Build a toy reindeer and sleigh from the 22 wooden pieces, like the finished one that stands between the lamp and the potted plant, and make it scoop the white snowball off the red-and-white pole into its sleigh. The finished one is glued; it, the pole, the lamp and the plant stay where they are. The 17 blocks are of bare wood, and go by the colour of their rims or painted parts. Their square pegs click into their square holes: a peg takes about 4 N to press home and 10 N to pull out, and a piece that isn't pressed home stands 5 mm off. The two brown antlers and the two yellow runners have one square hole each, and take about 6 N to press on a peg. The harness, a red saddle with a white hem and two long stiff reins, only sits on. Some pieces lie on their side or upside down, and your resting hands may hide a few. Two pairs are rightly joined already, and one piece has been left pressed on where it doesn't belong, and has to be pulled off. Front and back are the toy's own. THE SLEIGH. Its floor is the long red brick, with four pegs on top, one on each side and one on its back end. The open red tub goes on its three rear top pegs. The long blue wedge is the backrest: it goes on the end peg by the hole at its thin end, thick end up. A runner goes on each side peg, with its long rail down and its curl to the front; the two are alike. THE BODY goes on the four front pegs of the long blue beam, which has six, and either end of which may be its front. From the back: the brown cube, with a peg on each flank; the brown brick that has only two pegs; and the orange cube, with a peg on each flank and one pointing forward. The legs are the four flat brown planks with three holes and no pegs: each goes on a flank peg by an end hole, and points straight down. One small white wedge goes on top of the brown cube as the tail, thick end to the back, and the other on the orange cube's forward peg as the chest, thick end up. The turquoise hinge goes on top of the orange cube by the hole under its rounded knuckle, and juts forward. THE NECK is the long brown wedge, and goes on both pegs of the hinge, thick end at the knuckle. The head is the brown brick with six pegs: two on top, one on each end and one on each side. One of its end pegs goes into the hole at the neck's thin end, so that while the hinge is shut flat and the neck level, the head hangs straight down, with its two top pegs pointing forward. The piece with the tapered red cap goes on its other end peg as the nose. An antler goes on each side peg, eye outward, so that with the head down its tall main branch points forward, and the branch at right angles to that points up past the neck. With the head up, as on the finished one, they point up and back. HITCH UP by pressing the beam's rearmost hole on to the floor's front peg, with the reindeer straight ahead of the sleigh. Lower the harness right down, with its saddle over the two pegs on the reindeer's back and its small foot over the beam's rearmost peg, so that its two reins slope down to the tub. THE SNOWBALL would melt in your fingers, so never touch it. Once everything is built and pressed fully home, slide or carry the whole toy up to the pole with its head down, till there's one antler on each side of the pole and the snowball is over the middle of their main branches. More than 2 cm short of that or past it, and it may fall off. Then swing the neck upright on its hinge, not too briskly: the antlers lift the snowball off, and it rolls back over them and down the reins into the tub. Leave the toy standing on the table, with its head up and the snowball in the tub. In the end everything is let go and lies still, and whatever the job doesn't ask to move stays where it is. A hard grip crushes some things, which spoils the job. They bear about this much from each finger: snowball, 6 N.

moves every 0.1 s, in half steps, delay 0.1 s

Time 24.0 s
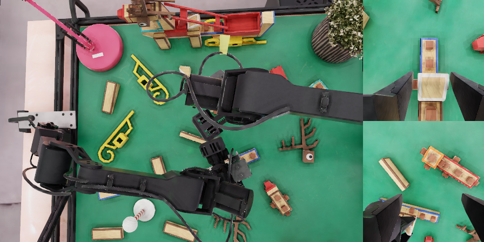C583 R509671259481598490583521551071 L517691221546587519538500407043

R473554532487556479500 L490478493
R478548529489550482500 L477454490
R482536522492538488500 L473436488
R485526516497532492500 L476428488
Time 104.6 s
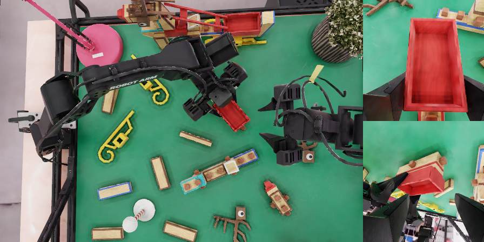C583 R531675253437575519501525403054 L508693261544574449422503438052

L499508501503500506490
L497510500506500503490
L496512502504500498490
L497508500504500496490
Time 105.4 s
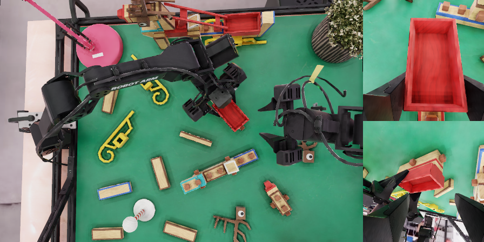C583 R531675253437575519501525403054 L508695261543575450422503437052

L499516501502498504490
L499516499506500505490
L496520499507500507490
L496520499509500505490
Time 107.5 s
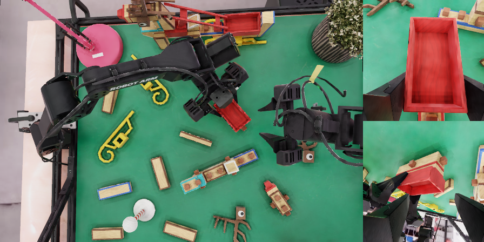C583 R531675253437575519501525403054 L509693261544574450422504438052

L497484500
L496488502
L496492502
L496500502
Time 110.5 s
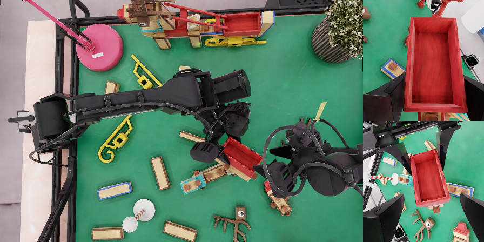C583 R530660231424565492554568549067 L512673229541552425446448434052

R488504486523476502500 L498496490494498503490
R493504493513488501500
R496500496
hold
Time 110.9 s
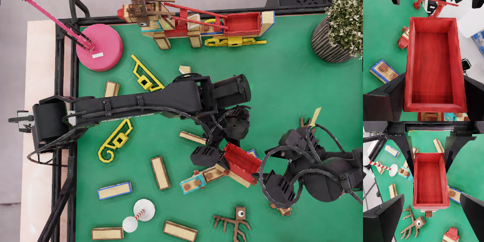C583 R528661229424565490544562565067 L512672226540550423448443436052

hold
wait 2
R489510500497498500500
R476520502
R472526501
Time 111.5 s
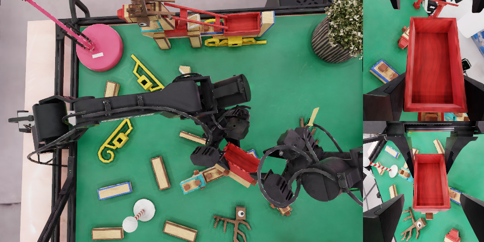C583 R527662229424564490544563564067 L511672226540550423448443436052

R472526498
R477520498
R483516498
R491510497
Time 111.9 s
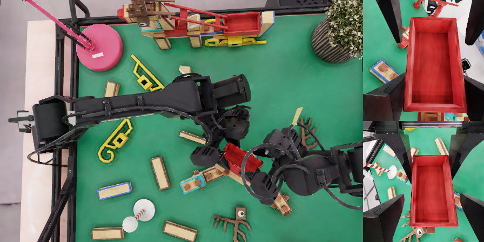C583 R522667229424564489544563564067 L511672226540550423448443436052

R496506499
R499502501499498499470
R500502500499498499470
R499498499499500501481
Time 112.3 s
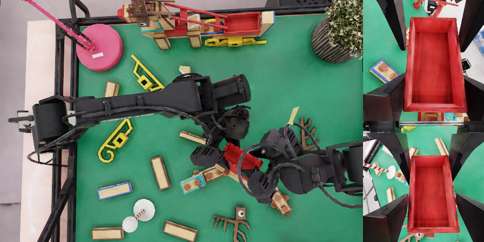C583 R521668229425565488544563564054 L511672226540550423448443436052

R499500499500500500486
R501500499500500500486
R500498500500500500486
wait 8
L500502500500500500514
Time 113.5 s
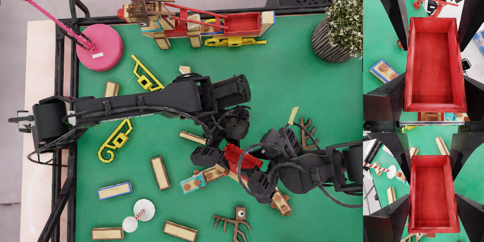C583 R521668229425565488544563564052 L511672226540550423448443436052

L500500500500500500514
L500500500500500500511
hold
hold
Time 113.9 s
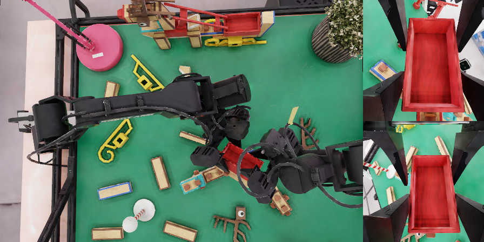C583 R521668229425565488544563564052 L512672226540550423448444436064

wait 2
L488486519
L476472541
L466472572517496497500
L455486589532490492500
R494508519510506495490 L450512601550484487500
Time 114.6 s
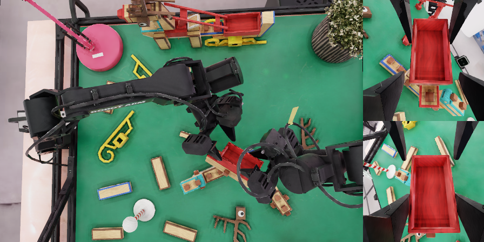C583 R521668229425565488544563564052 L506668236542554427448448432064

R486520539519514491490 L446538602560480488500
R481528562532520486490 L449544590559482489500
R482534576539524482490 L453540577552482491500
R487544584544524476490 L461530557538486494500
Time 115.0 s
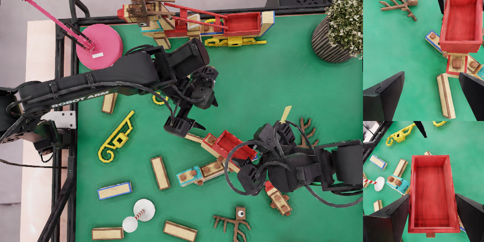C583 R516669239427568510555549568052 L495676256556573461455487411064

R492550585547524470490 L468524546531486496500
R496546572541520473490 L483514525517492497500
R494528565539518482490 L492506509506498500500
R497534547528512485490
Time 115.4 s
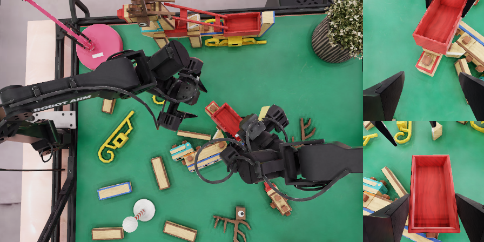C583 R515679252443574537570519569052 L492679262560576475461501408064

R500536533519508488490
R501522517510504495490
R502508507
hold
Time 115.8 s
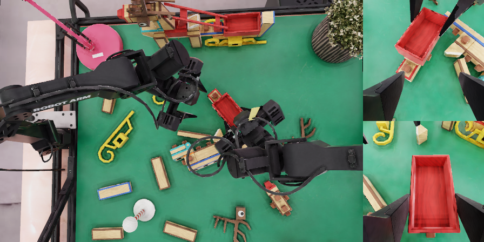C583 R515684258450572548574506567052 L492679262559576475460501408064

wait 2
R501502499
R501504499501500499490
R501506499
R500508500
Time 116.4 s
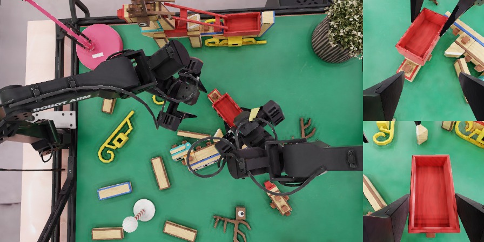C583 R515684257450572549574506567052 L492679262559576475460501408064

R501506501
R500504500
R500506500
R499508501
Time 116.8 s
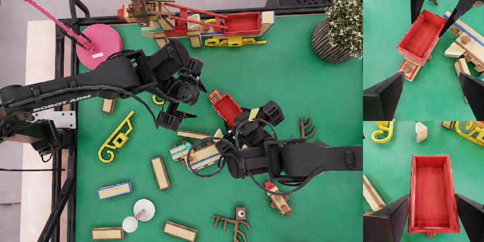C583 R515686257450572549574505567052 L492679262559576475460501408064

R499510501
R500510500
R503510500500500497490
R504510498
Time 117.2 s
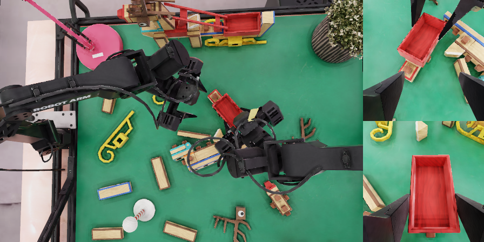C583 R515687258450572549574505567052 L492679262559576475460501408064

R503508497498498496490
R503508497
R501508499
R503510497
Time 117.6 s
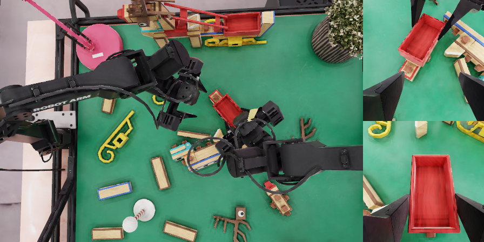C583 R515688257451573548573504568052 L491679262559576475460501408064

R503512497497500497490
R501516499
R503514500
R504516496498498496490
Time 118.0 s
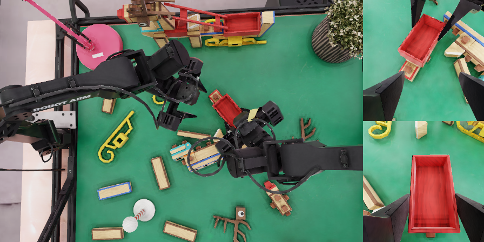C583 R515688258451572549574505568052 L491679262559576475460501408064

R500500500500500500490
hold
R503504500
R501504499
R499494501501500501490
R493482504503502506490
R496486504
R499494501
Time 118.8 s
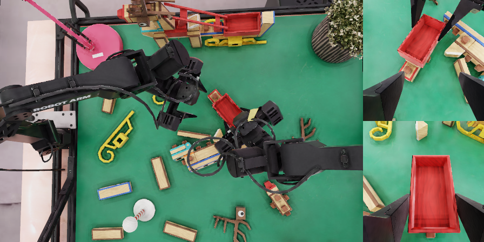C583 R515687258450571549574505567052 L491679262559576475460501408064

hold
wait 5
R499500499500500497490
R501502499499500499490
R503506500497500503490
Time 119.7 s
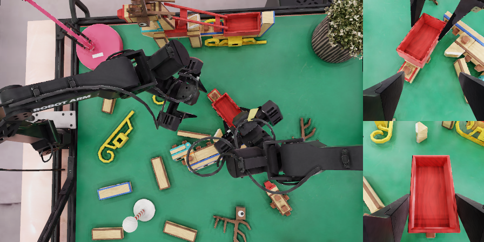C583 R515687258450571549574505567052 L491679262559576475460501408064

R504510498499500499490
R501510496501500496490
R500508494503500491490
R498508496501498490490
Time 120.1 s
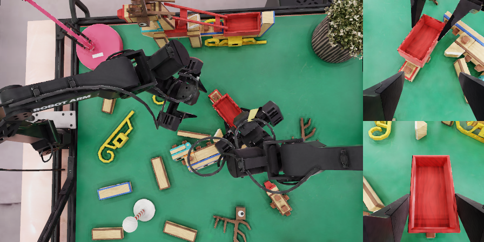C583 R515688258451572549574505567052 L491679262559576475460501408064

R499510499496498493490
R500512500493500496490
R503514500493500499490
R504516498493498499490
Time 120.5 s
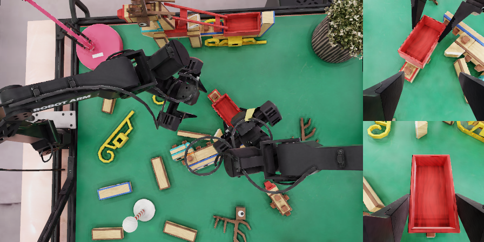C583 R514688258452573549574504567052 L491679262559576475460501408064

R500500500500500500490
R500500500500500500490
R501506501
R503506500
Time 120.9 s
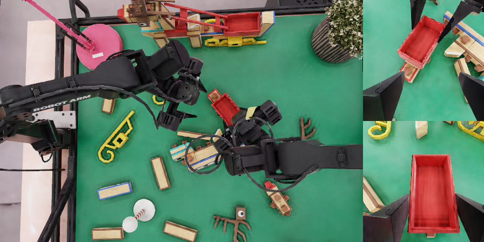C583 R514688258451573548574506567051 L491679262559576475460501408064

R499492501501502501490
R495482506504502507490
R496486504
R499492501
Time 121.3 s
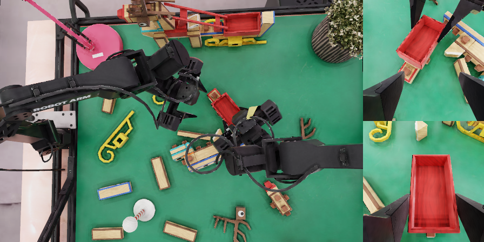C583 R514687258449571549575508566051 L491679262559576475460501408064

hold
hold
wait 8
R499502499501500496490
R497500500501502493490
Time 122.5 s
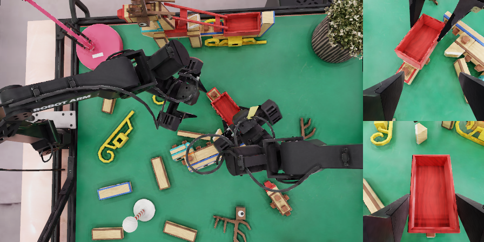C583 R514686258450571549575507566051 L491679262559576475460501408064

R500504500497500497490
R503506500495500506490
R504510498499500501490
R503508494504500496490
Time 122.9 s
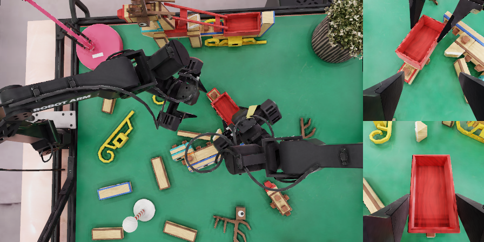C583 R514687258450572548575508566051 L491679262559576475460501408064

R500508494504498490490
R500508497502498486490
R499508501495500490490
R500510503491500495490
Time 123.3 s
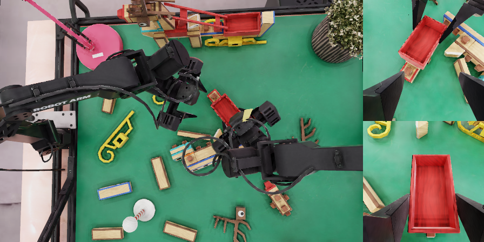C583 R514688257454574549574503567051 L491679262559576475460501408064

R503514503490500499490
R504514501493500502490
R506516497501500501490
R505518494507498498490
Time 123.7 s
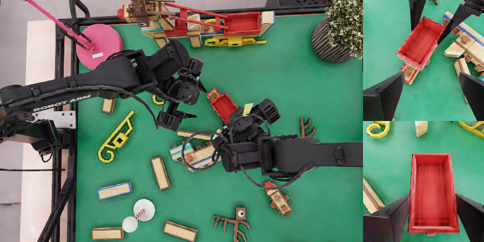C583 R514688258453575546575506566052 L491679262559576475460501408064

R507518493508498497490
R508520491507498496490
R510522495498498496490
R510524498491498495490
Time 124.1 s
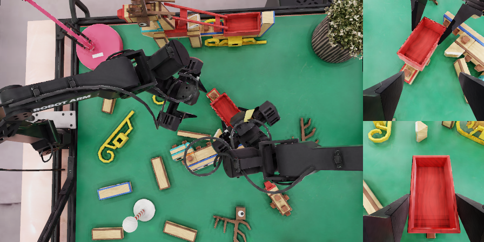C583 R513688258451571551575504566052 L491679262559576475460501408064

R508526497490498490490
R500500500500500500490
R500500500500500500490
R504510498
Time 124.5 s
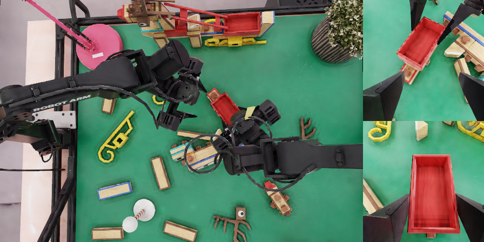C583 R514688258451572549575506566052 L491679262559576475460501408064

R504508498
R506506497
R507504498
R506506497
